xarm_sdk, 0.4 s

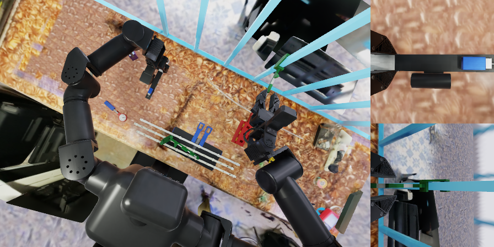R 546 -194 301, 83 7 -56, 8 -100 0, 29. L 468 280 18, 0 0 -100, -8 100 0, 24. Camera 295 32 996, -1 -1 -100, 52 -86 0
right.set_servo_cartesian([546.0, -194.1, 300.7, -179.8, -56.1, 4.7])
right.set_gripper_position(240)
left.set_servo_cartesian([467.5, 279.9, 17.5, 180.0, 0.2, -175.1])
left.set_gripper_position(198)

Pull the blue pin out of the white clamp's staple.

right.set_servo_cartesian([545.9, -194.2, 300.7, -179.8, -56.0, 4.7])
right.set_gripper_position(243)
left.set_servo_cartesian([467.7, 279.3, 17.7, 180.0, 0.2, -175.5])
left.set_gripper_position(372)
